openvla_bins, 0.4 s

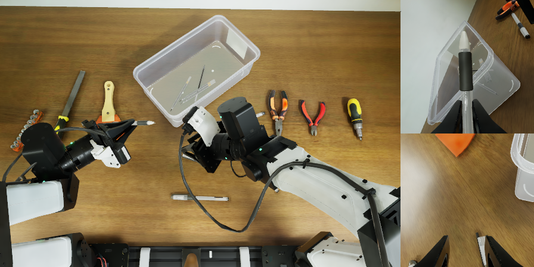R -26 30 681, -73 2 69, 49 -68 54, 31. L -160 -20 658, 78 -51 38, 30 82 49, 9. Camera 747, 1 -36 -93

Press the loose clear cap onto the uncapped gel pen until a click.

131 139 156 146 132 109 87 128 128 128 128 127 127 0
